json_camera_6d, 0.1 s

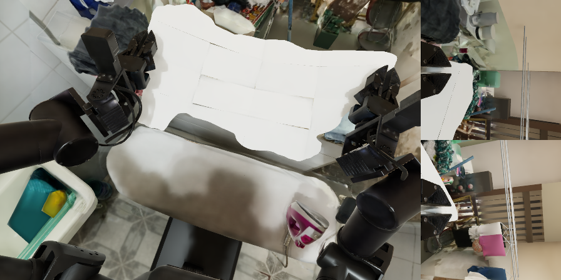R 423 -161 524, 47 -79 38, 87 49 -6, 11. L -162 -269 566, 18 -84 52, 98 17 -7, 9. Camera 1012, 0 -31 -95
{"right": {"position": [0.423, -0.161, 0.524], "rotation": [0.135, -0.363, -0.922, 0.870, 0.489, -0.065], "gripper": 0.011}, "left": {"position": [-0.162, -0.269, 0.566], "rotation": [0.031, -0.520, -0.854, 0.983, 0.172, -0.069], "gripper": 0.009}}

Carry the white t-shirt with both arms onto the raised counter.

{"right": {"position": [0.432, -0.178, 0.531], "rotation": [0.141, -0.376, -0.916, 0.861, 0.503, -0.074], "gripper": 0.000}, "left": {"position": [-0.148, -0.297, 0.579], "rotation": [0.034, -0.536, -0.844, 0.977, 0.194, -0.084], "gripper": 0.000}}
